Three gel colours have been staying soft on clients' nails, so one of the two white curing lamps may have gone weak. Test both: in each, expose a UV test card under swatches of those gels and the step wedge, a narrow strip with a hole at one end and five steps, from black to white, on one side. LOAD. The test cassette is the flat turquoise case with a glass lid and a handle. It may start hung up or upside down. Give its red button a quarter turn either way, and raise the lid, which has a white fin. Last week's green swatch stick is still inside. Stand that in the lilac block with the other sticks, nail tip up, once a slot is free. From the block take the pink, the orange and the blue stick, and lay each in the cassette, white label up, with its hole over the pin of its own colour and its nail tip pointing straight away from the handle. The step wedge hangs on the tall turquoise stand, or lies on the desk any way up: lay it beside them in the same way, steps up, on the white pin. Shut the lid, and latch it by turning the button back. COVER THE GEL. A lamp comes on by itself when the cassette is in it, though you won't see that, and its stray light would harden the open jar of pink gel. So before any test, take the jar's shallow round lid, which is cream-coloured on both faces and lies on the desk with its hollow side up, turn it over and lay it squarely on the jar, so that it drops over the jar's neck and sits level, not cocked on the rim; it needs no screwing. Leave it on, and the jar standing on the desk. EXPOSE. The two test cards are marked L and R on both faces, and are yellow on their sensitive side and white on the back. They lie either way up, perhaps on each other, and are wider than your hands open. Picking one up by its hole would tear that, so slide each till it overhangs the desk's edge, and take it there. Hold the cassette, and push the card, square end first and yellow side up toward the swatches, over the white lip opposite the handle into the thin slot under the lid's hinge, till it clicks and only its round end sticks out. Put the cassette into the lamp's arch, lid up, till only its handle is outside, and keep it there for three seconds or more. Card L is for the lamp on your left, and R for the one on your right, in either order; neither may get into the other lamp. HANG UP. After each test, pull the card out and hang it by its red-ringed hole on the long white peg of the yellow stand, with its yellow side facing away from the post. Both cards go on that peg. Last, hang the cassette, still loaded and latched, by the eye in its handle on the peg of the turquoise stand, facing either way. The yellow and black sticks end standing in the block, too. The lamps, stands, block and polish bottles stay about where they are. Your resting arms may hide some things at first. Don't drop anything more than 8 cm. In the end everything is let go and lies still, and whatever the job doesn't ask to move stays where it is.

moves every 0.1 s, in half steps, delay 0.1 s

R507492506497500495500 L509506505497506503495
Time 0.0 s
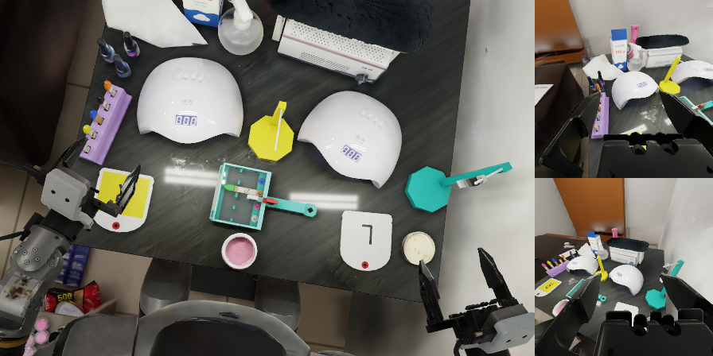C579 R579644246481525595598504518082e568664187 L463669283542529586590501456082e429658201

R511486511493500490500 L519514507494512507495
R517480515489500487500 L525520509491516510500
R517482515491502487500 L523522508490514507500
R518482516491504487492e522462496 L523522506492514508494
R518482517491504487492e522458496 L524522505490514507494
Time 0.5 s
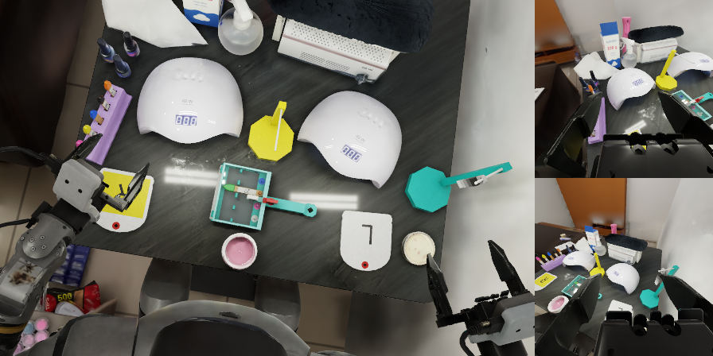C579 R580641248481532593598498520082e572659187 L467671285548533581586503449077e427658206

R514480518489500487500 L524520505491514510500e484478535
R513478520491500487500 L524520505491514510500e483476537
R514482516491502487500 L521516506492512508500
R516482517491504487495 L522512504492510506494
R517482519491506487495 L523514500492510508494
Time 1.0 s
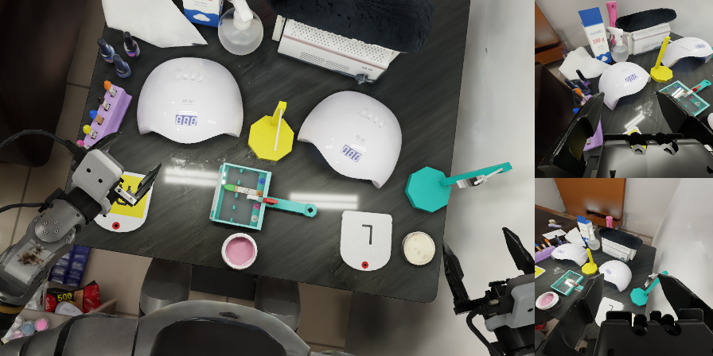C579 R583637252486540590597488520075e577650188 L472675286553542573579507439072e424654214

R521482522492508485500 L523516498492512508500
R521482522491508487500 L523516498491512510500
R519480522494506486500 L521518498491512510500
R519480522494508486494 L522518496491512510494
R520480524496508486494 L520518495491512510494
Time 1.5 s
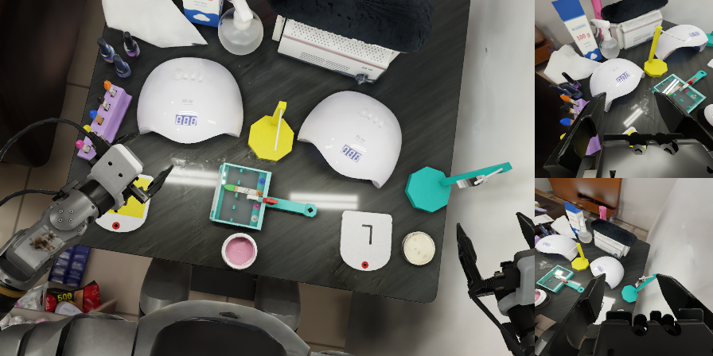C579 R586633258494549587596478519069e580640192 L478678286557550565571509430065e423652222

R520480526496508486500 L520516495493512510500
R520482526496508486500 L521516493491510510500
R520482526496508484500 L521516493491510510500
R516486517499506489500 L514512496493506509500
R518488517501508490493 L510514494493508509494e500484521
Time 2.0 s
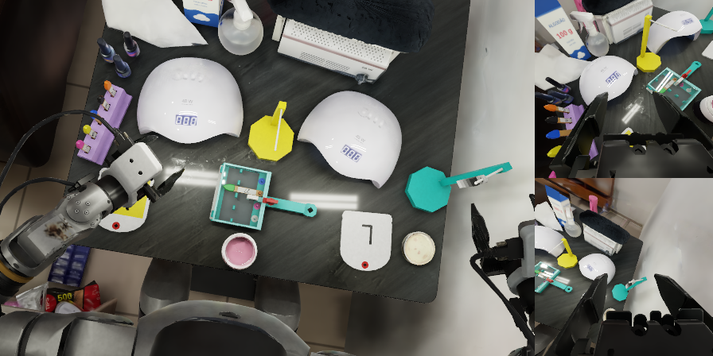C579 R589631263503555584594469516065e582634196 L483681285559557558564511424061e423651228

R519486522501510488493 L512512493493510509494e502484523
R520486526502510484500 L518510495495510509500
R521488529502510486500 L521512493493510509500
R521490529502510486500e498474508 L517516490492510512500
R515488521501506490500e497476503 L511514491493508509500
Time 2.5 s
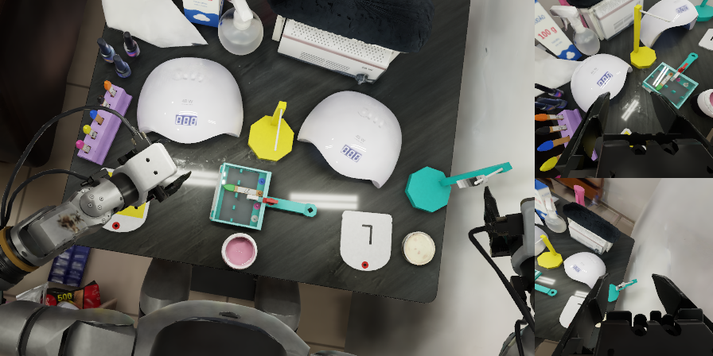C579 R593630268513555583592461511058e582631198 L486683284559562552558513419056e424649233

R514494518504506493493 L511514491493508509494
R519488520513510491493 L515512492493510509494
R523498523511512491500 L519510493495514511500
R522500525511512489500 L515514492492512512500
R522502525511510491500 L513516491492512512500
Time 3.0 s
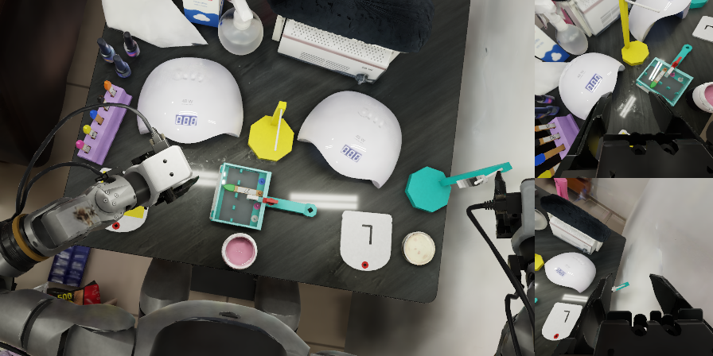C579 R598631273524552582589454503052e582628199 L490685282559568544549513414050e427651239

R521504522513512491493 L515516492492512512494
R520508518516512494493 L514514494494512513494
R518510517518514497500 L514514494494514513500
R517508519518512495500 L514516494494514515500
R514504516516510496500 L511512499496510513500
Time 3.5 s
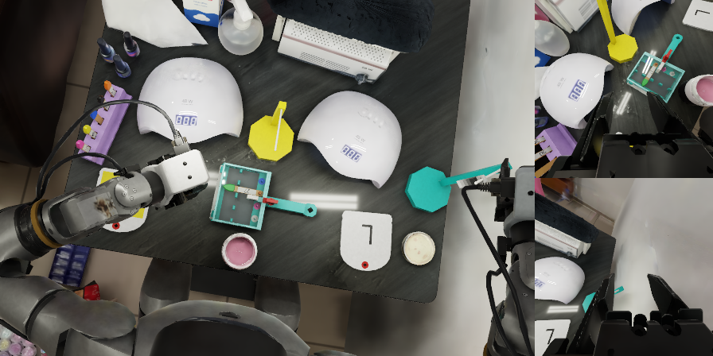C579 R603636277535544583586450490045e583632200 L495688279558575533538511408045e431653246

R513508512516512496495 L511512497496510513494
R511508511519514497495 L513514497496512513494
R511512513521516498500 L518514497496516515500
R511510511519514497500 L513514499496514515500
R508510508519516499495 L515514498495516517495
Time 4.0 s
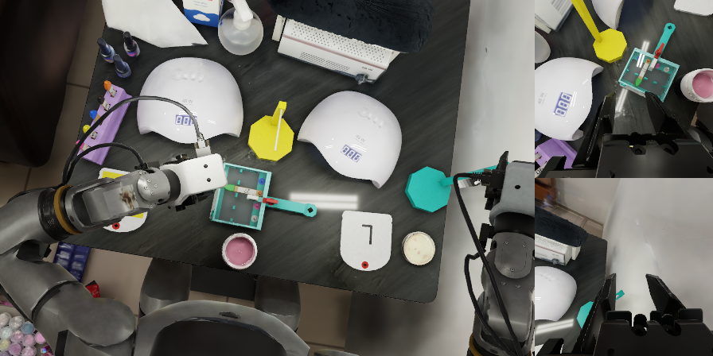C579 R606641280544536582584451476041e583638201 L499692277554581523526510404040e437654253

R507510506521518500495 L517516499495516517495
R504514507523518500500 L519516497495518517500
R503506505517514499500 L513512499496512513500
R501502502517514499495 L514512502498512514494
R502502499521518500495 L518512501498514516494e535476531
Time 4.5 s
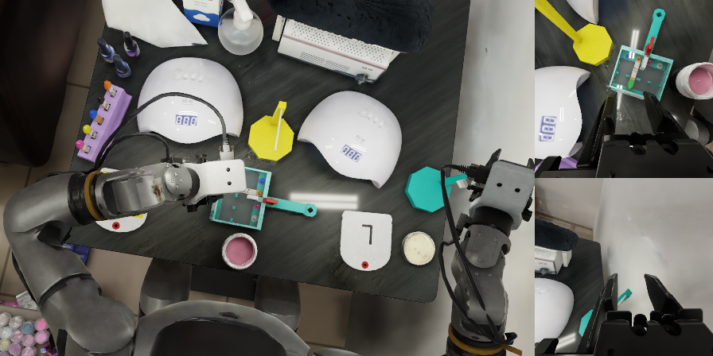C579 R607648281554528579581456461036e582647202 L504695275547588512512507401034e444653259

R501510498522520502500 L521512500497518518500e542470535
R500498500517514499500 L515510498496512513500
R497498497517514499500 L519512491494512513495
R496500493518518501500 L522508496496514513495
R494504492520520503500 L524508496497516518500
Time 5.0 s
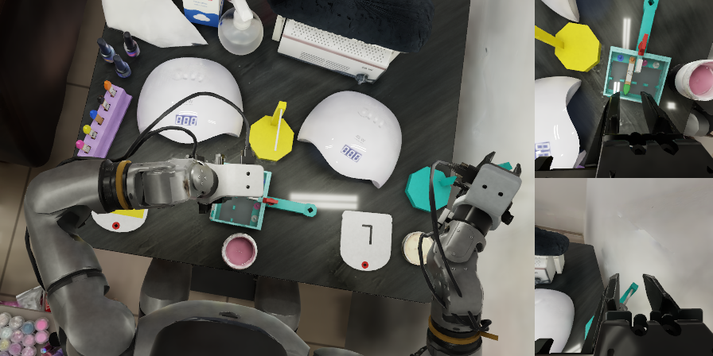C579 R606653280563522574576464446032e579655203 L508699273538592503500504400027e452650265

R495496495516516500500 L515506506500512515500
R493498494516514500495 L518504503500510515500
R492498492518516503495 L522502504502508515500
R490500491518518503500 L531502500501510517500e562470515
R490498491516516502500 L521502506503508518500e555466511
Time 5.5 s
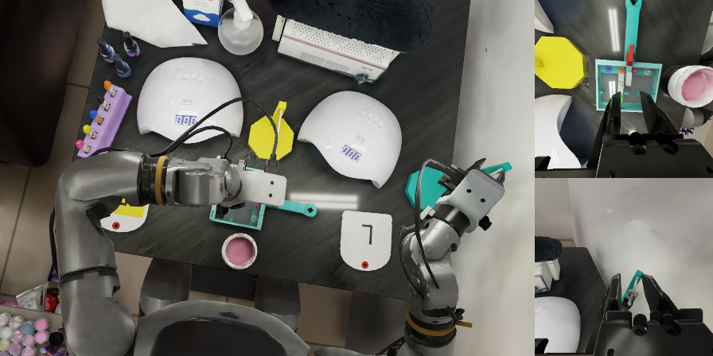C579 R604658278571519567570473434028e575662205 L513701270527596497488500401025e463648268

R488498490516518502500 L520500502502506515500
R486498490517518505500 L521500498501504513500
R486498490517518505500 L522494502501502511500
R486498490515514504500 L517492505503500511500
R491494495512508501500 L512492508504500507500
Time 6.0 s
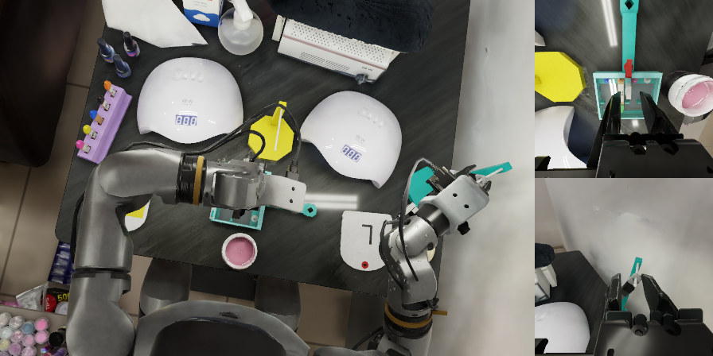C579 R602661276579518558561482423028e570668207 L518702269516599496482499402025e473645269

R491492495510508501500 L510492509505500505500e525472501
R489494495510510503500 L512490508505500505500e525470501
R485496494511510505500 L516490502503500505500
R487492494512510503500 L516492502
R489492495510508503500 L515490506503498503500
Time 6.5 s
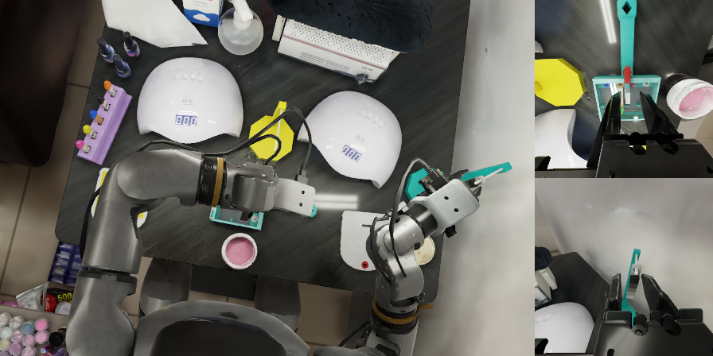C579 R600663274583519553556488418028e566672208 L520703269511599496481499402025e479642269

R491490495510508501500 L512490508503498503500
R491492495510506501500 L511490505503500505500
R492490498510506501500 L508488508505498504500e519474497
R492490498508506502500 L510488509505498504500e520472495
R490492497508506502500 L511490505
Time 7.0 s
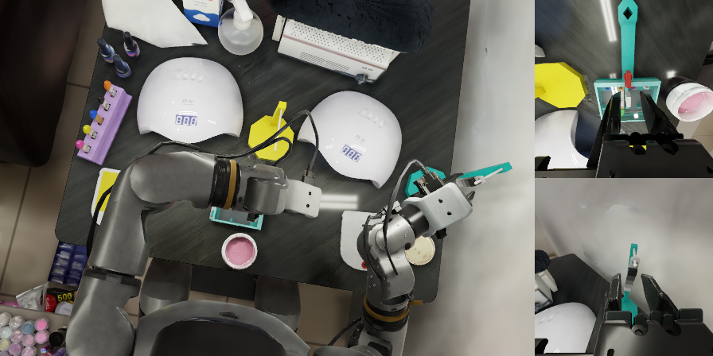C579 R598665273585520549551493414028e563674209 L522702269507600497481499402025e483640268

R490492497508504502500e478514512 L513492504503500503500
R490492499508504502500e476514512 L513490506
R493488496508506500500 L512488508
R493488496508506500500 L510488509506498502500
R490490497508506500500 L512488510505498504500
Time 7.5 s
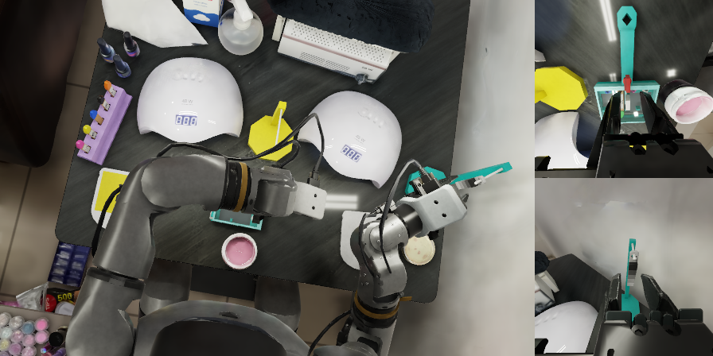C579 R596666272586522546547496412028e560676210 L524703268505600498480499402025e486638267

R488492499508506502500 L512488510505498504500e521478491
R492490500508504500500 L509488511
R494488500506502500500e483508510 L507490506
R497486503e485506508 L505492505
R498486501 L506490508
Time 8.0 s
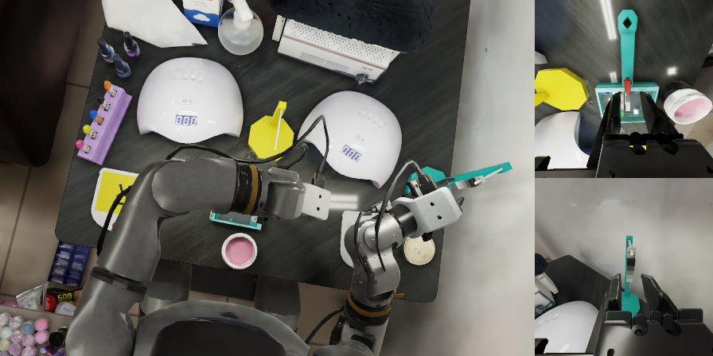C579 R595667271588523542544499410028e557677211 L525702268502600499480499402025e489637266

R499486502 L506490508
R497488503 L506490508
R497490503 L505492505
R498494501 L503494503
hold
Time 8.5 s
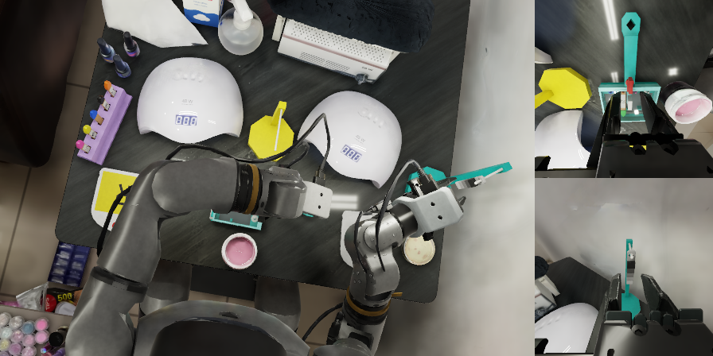C579 R595665271588521543544500410028e556677212 L525701269503600500481500402025e489636266

hold
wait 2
R512504503 L501508498
R521508508498502499500 L501516498
R527510508498506499500 L501522496500502500493
R527508508 L501526498500502500493
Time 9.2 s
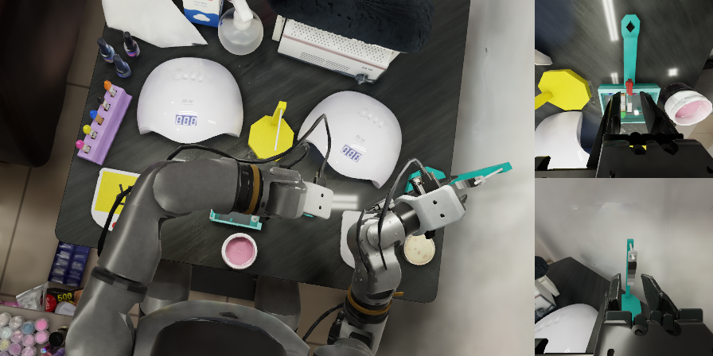C579 R597666272588521543544500410028e557677212 L526702268503600499481500402024e489637266

R525506507 L500526500
R523504506 L499526504
R519502505 L498520506
R519500505 L496514505
R515498504 L496508505501500502488
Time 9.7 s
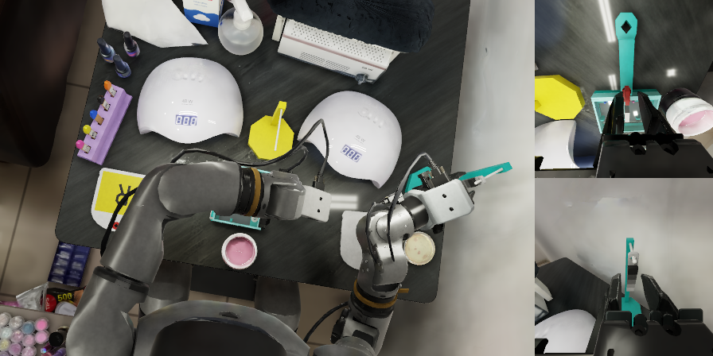C579 R600668273588522541542499409028e558677213 L526706267504600498481498402019e490639266

R512498501 L497506503501500502488
R506498500 L497506503502500501495
R504496499 L498504501
R504496499501502498481 L498504501
R504496499501502498481 L498504501
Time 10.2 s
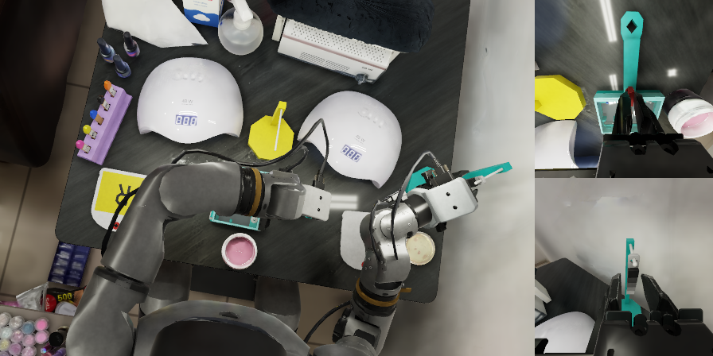C579 R602668274588522541542499409023e559676214 L526707268504600499481499402006e490640265

R502496499501500498491 L498504501499500502507
L498504501
L498504501
L498504501
R500500500500500500505 L498504501502518501500
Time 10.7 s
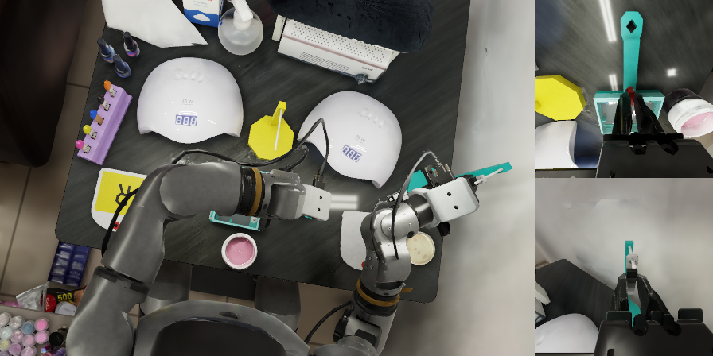C579 R602667274589521541542499409013e559676214 L526707268503600498481499402006e490640265

L498504501502534501500
L498504501502544501500
R500498500 L497504503502546501500
R499498498 L497504503502548501500
R496498499 L498504501502548501500
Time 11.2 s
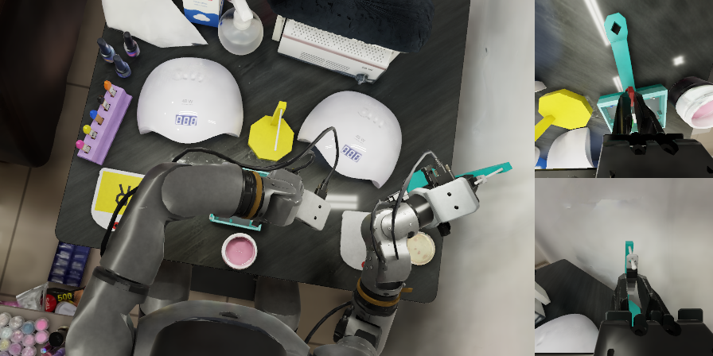C579 R603667274589521541542499409013e559676214 L526707268503600497456499410006e490637266

R494498498 L498504501502548501500
R494498498 L497504503502546501500
R494500500 L499504504502546501500
R496500501 L499504504502546501500
L499504504502548501500
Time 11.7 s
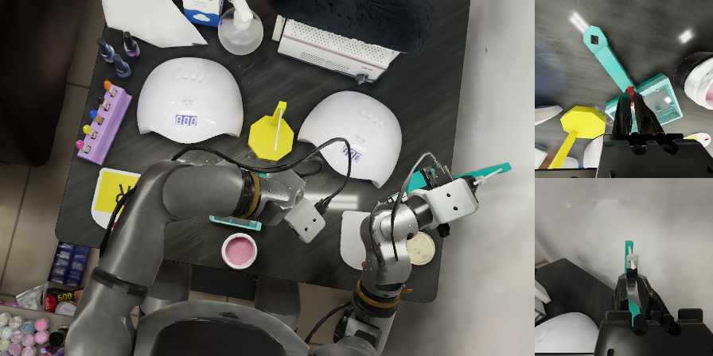C579 R602667274589521541542499409013e559676213 L526707267502600496428499431006e490634266

L499504504502548499500
L499504504502548499500
L499502504502546499500
L499502504502546501500
L499504504502546501500
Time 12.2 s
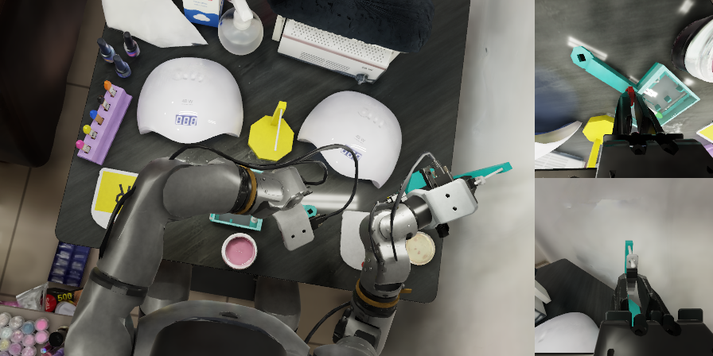C579 R602667273589521541542499409013e559676213 L526707267501600495408499460006e490633266

L499504504502546501500
L499502504502546499500
L501502504502546499500
L501502504502546501500e498512501
L501504504502546501500e499514502
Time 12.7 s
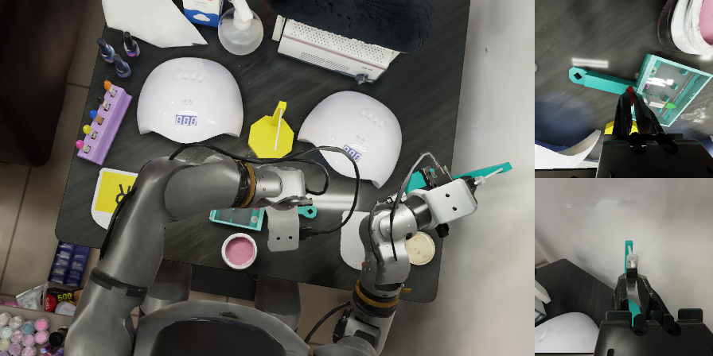C579 R602667273589521541542499409013e559676213 L526707268500600495400500495006e490633266

L501502504502546501500
L501502502502530499500
L499502502501512498500
L499504502500502500514
L499504502500500500514
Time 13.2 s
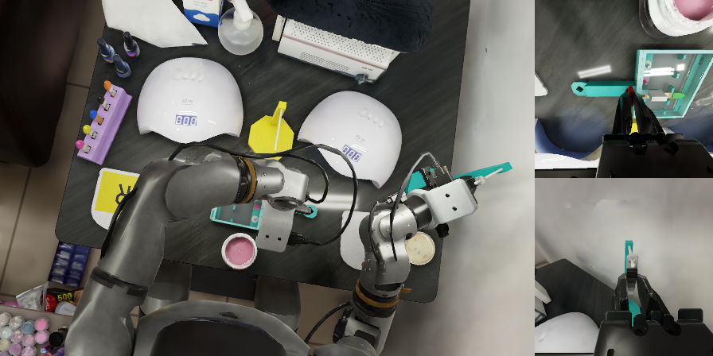C579 R602667273589521541542499409013e559676213 L526707268499600496402500519006e490634266

L497502503501498502509
L493504504
hold
hold
hold
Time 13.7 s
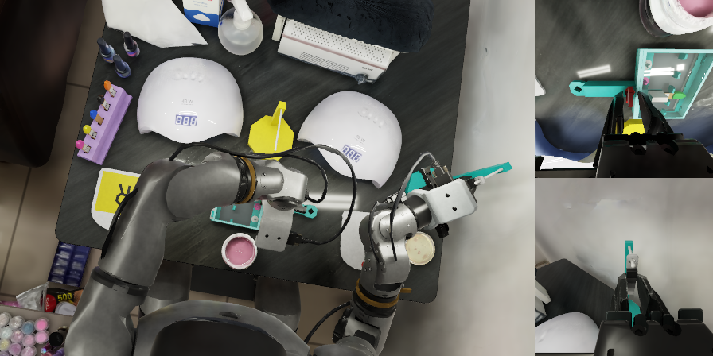C579 R602667273589521541542499409013e559676213 L526708268499600496402500519019e490634266

L502486501
L502476501
L502468501
L505466495
L505466497497484497500
L506466500495470496500
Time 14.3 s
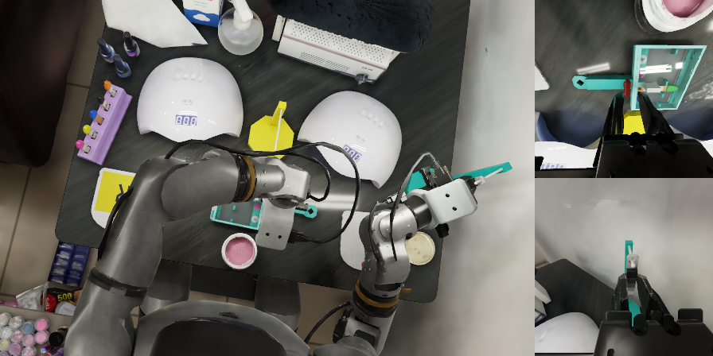C579 R602667273589521541542499409013e559676213 L526703269498600497402499518019e489631266

L508470502494458498500
L508474502496456499500
L508480502496456499500
L506484502498456499500
L506488502498456499500
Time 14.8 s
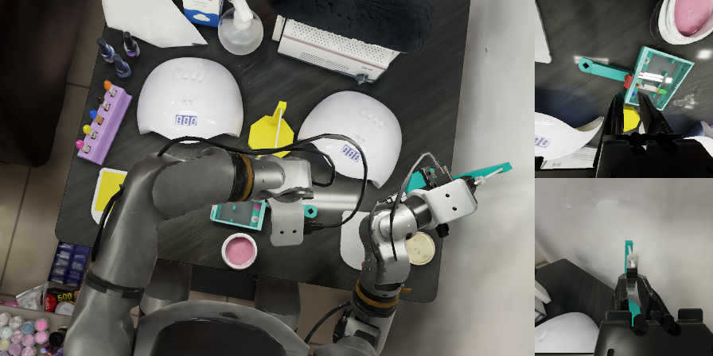C579 R602667273589521541542499409013e559676213 L526698270499600495400499492019e488628266

L504490501499454498500e495500503
L502494499501454498500e495502503
L503496497501454498500
L502496494502456501500
L499496489502456501500
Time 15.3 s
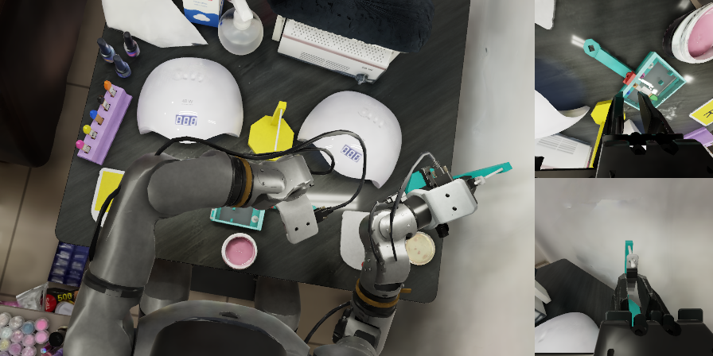C579 R602667273589521541542499409013e559676213 L526697271500600496410498456019e487628266

L495498488502456501500
L493496490504458499500
L490496491506458502500
L489496489505458504500
L486496492505456504500
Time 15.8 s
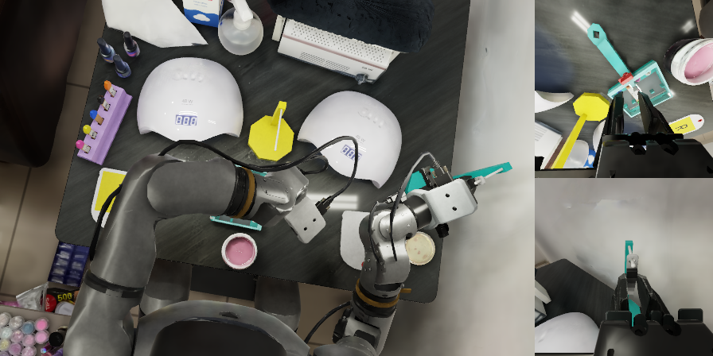C579 R602667273589521541542499409013e559676213 L524697269499600500429499430019e488628266

L484498489505460505500
L490498493503472503500
L491500495501476502500
L492502498501476504500
L492504498503474505500
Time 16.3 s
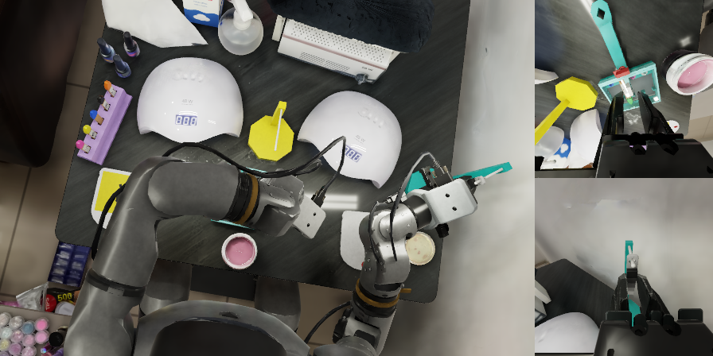C579 R602667273589521541542499409013e559676213 L521698268496600503447500415019e488629266

L496500499501482502500
L496502499501484502500
L499502502501486502500
L497504503501484504500
L497506503501484502500
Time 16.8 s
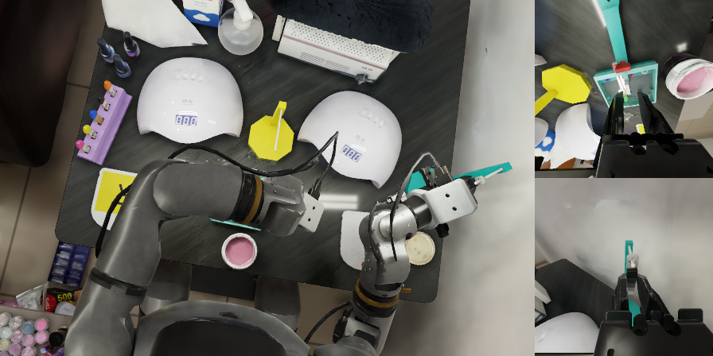C579 R602667273589521541542499409013e559676213 L519699268490599504461500408019e490632266

L497506503501482502500
L499506502501484504500
L499506502501484504500
L499506502501486504500
L497508503501484504500
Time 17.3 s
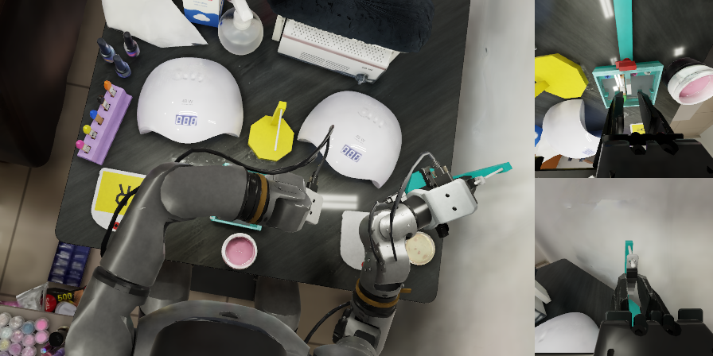C579 R602667273589521541542499409013e559676213 L518701269486599503473500404019e491634265

L499506502503486505500e515496492
L499506502501488502500e515490492
L498502499499494502500
L500502500
hold
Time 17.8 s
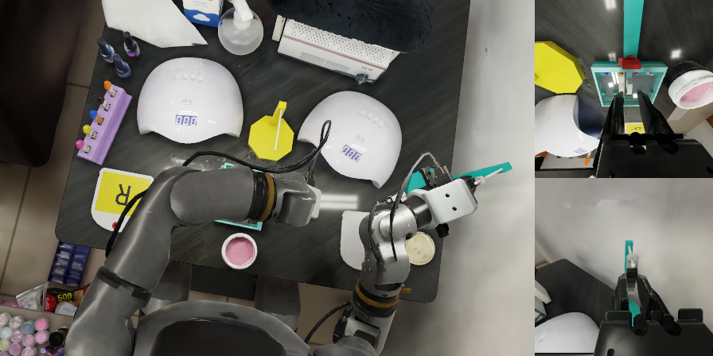C579 R602667273589521541542499409013e559676213 L517702270482598503481499402019e494634264

hold
hold
hold
hold
hold
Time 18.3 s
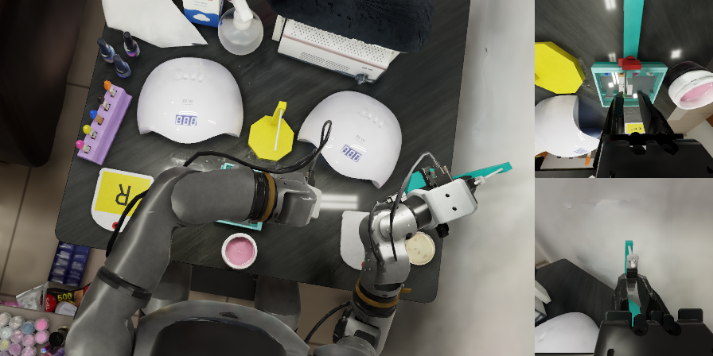C579 R602667273589521541542499409013e559676213 L518702270483598503481500402019e494634264

R498500499 L499508502
R497500497 L498514501
R495500496 L496520501502502501500
R493500496 L496524501
R492500498 L496522501
R494500498 L498520501
